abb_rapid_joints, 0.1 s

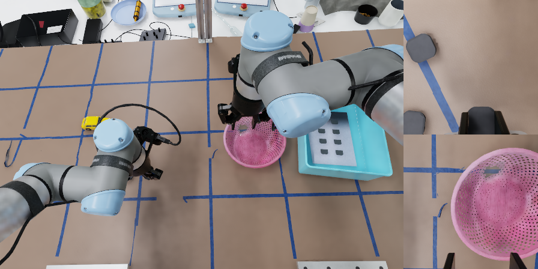R joints 106 -85 102 -107 -90 15, 461 -99 226, 0 0 -100, 1 -100 0, 52. L joints -96 -95 -134 -41 91 16, 381 198 51, 1 0 -100, -39 -92 0, 25. Camera 167 -10 806, 42 4 -91, -2 -100 -5
T_ROB_R: MoveAbsJ [106.0,-84.6,101.8,-107.0,-89.6,15.0], vmax, fine, tool0;
T_ROB_R: g_MoveTo 52.3;
T_ROB_L: MoveAbsJ [-96.3,-95.5,-133.9,-41.0,90.7,16.1], vmax, fine, tool0;
T_ROB_L: g_MoveTo 25.1;

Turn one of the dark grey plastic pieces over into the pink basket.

T_ROB_R: MoveAbsJ [106.6,-84.2,101.8,-107.3,-89.9,15.6], vmax, fine, tool0;
T_ROB_R: g_MoveTo 47.1;
T_ROB_L: MoveAbsJ [-96.9,-91.5,-135.4,-38.3,89.1,15.6], vmax, fine, tool0;
T_ROB_L: g_MoveTo 0.0;
